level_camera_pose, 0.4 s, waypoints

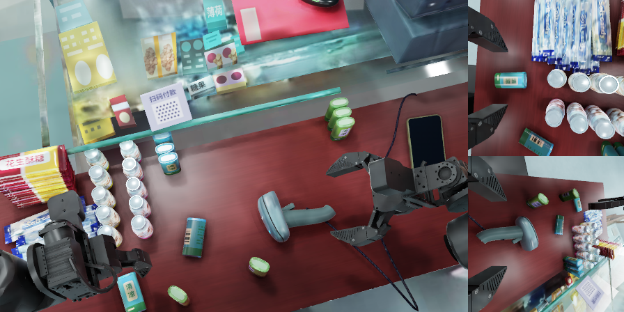R 173 889 242, -66 75 0, -1 -2 100, 108. L -219 933 109, 6 99 -10, 94 -2 34, 91. Camera 1014, 0 93 36, 100 0 0
R543722311434575500499498600108 L445733277506599490594498534091

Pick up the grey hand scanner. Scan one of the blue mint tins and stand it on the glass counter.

R541725308436577493489500599108 L446735277508598481593500537092
